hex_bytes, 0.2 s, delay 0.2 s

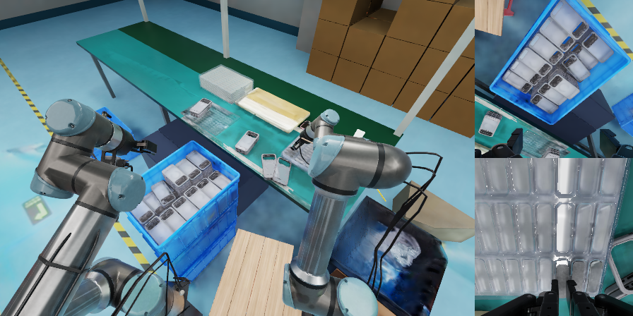R 297 898 849, -31 91 29, -67 1 -74, 13. L -328 544 499, 2 87 49, -100 0 4, 88. Camera 960, -1 76 65, 100 1 0

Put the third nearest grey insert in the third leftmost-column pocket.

800800800800800800FFF800800800800800800000
